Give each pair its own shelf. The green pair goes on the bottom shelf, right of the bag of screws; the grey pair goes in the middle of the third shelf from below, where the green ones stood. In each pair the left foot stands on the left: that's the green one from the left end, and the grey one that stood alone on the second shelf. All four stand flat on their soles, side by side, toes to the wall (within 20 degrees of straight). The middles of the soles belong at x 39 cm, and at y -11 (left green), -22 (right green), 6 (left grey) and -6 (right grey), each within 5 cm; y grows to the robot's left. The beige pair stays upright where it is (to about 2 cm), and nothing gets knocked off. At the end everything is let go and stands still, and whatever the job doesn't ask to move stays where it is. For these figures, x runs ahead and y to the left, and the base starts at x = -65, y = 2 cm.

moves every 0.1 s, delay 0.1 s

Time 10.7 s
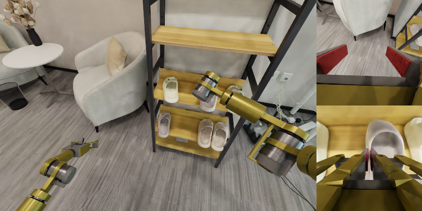C544 R572651430520575564595500470004e599596314 L398704378500567574600499500083e392646236 E500545

R501508504
R501506503
R500504503500501500496
R500502502500501500530
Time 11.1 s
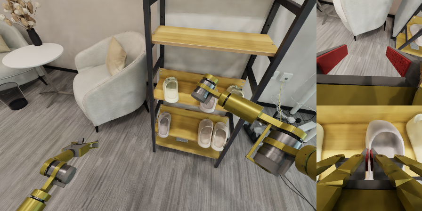C544 R573655432521574563595499469004e598596314 L398704378500567574600499500083e392646236 E500545

R500500500500500500530
R500499500500500500525
R500500500500500500508
hold
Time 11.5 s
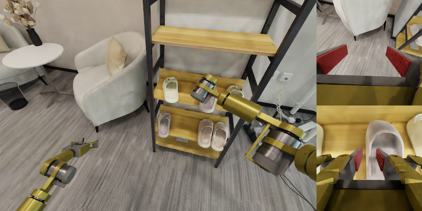C544 R573655432521574563595499468032e597596314 L398704378500567574600499500083e392646236 E500545

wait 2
R497485491
R495471481
R493466478500500500505
R493468479500500500505
